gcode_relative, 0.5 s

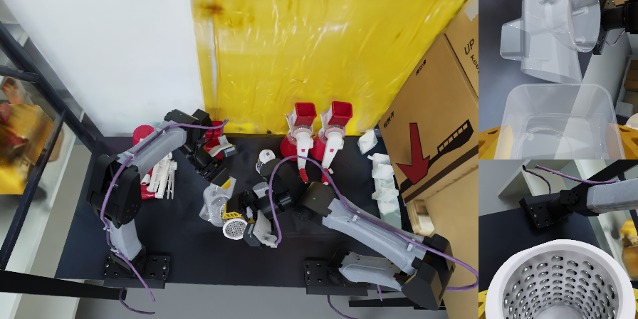R 88 11 241, -31 82 -49, 39 58 71, 63. L 230 50 175, -43 -64 -64, -54 -39 75, 59. Camera -104 3 969, 46 0 -89, 3 -100 2

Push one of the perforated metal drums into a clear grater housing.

T1 G91 G1 X0.5 Y-0.2 Z-0.3 A-0.2 B0.1 C-0.2 S22.3
T2 G91 G1 X0.4 Y-0.3 Z1.1 A-0.2 B0.0 C-0.1 S19.8
